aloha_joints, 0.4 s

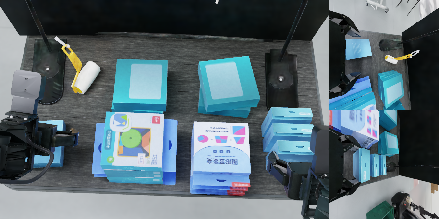R joints -10 -55 49 -113 -77 16 -49, 437 -235 99, 71 -1 -71, -2 -100 0, 84. L joints -21 48 -36 -97 80 52 38, 488 280 101, 51 -3 -86, -12 -99 -4, 106. Camera 163 29 907, 42 1 -91, 2 -100 0
[-0.372, 0.841, -0.636, -1.695, 1.399, 0.904, 0.658, 0.99, -0.180, -0.965, 0.857, -1.968, -1.339, 0.274, -0.854, 0.79]

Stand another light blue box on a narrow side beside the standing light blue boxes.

[-0.359, 0.796, -0.577, -1.610, 1.434, 0.939, 0.697, 1.00, -0.179, -0.966, 0.854, -1.968, -1.339, 0.273, -0.853, 0.67]
